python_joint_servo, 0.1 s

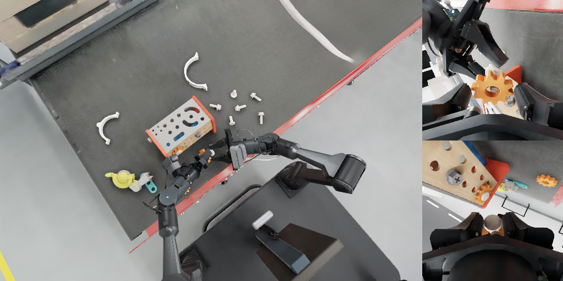R joints 17 75 -29 -70 -40 22, 281 -68 157, 54 78 -32, -82 39 -43, 25. L joints -22 86 -58 -71 42 17, 286 -20 185, 24 -83 -50, 9 53 -84, 55. Camera 165 47 1021, 18 -15 -97, -64 -77 1
right.servo_j([0.291, 1.306, -0.511, -1.227, -0.701, 0.392])
right.gripper.move(0.025)
left.servo_j([-0.390, 1.508, -1.011, -1.242, 0.735, 0.303])
left.gripper.move(0.055)

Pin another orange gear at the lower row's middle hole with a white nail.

right.servo_j([0.291, 1.306, -0.511, -1.227, -0.702, 0.392])
right.gripper.move(0.000)
left.servo_j([-0.414, 1.523, -1.009, -1.259, 0.707, 0.303])
left.gripper.move(0.014)
